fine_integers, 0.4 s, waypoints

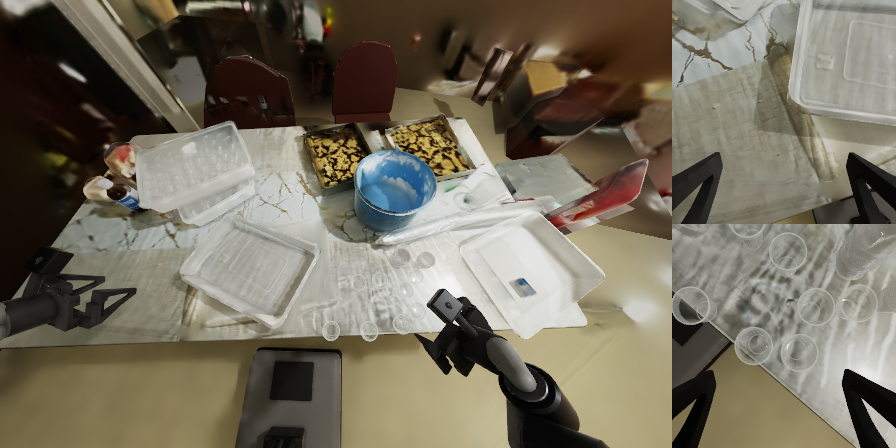R 398 -435 141, 33 32 -89, 70 -72 0, 89. L 452 284 186, 51 -14 -85, -26 -97 1, 89. Base. Camera 398 -227 621, 45 3 -89, 2 -100 -2
39798,-43517,14145,-26767,-10870,-6495,8891,45159,28442,18649,29194,-3870,8434,8927,0,0,0

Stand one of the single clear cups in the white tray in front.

39789,-43510,14121,-26762,-10848,-6484,8891,45162,28445,18641,29195,-3870,8433,8994,1596,1085,0
